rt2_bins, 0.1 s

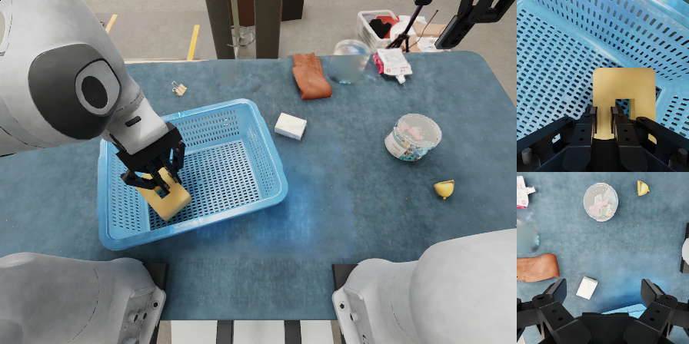R 336 -252 318, 2 -1 -100, -100 0 -2, 85. L 216 170 57, -25 -13 -96, -72 69 9, 14. Camera 22 -28 504, 44 2 -90, 1 -100 -2

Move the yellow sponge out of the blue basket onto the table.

0 128 128 128 128 128 128 0 128 129 146 128 128 128 255
